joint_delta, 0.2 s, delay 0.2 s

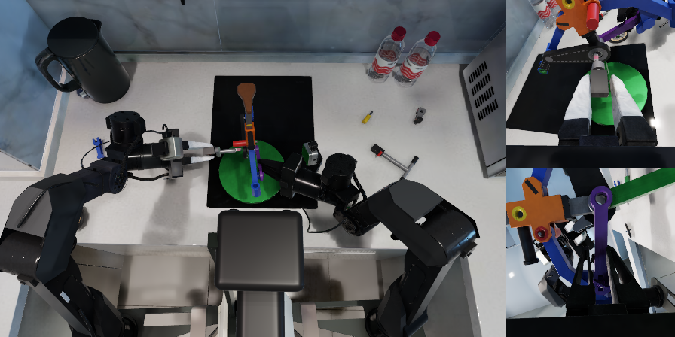R joints 30 102 -29 -69 32 90, 328 -44 189, 42 89 -16, -34 -1 -94, 11. L joints -16 99 -60 -15 -56 54, 367 83 210, 16 -93 -32, -96 -8 -26, 15. Camera 74 -20 929, 32 0 -95, -4 -100 -1

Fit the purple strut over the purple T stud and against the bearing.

R500500500500500500489 L489505493505506493485
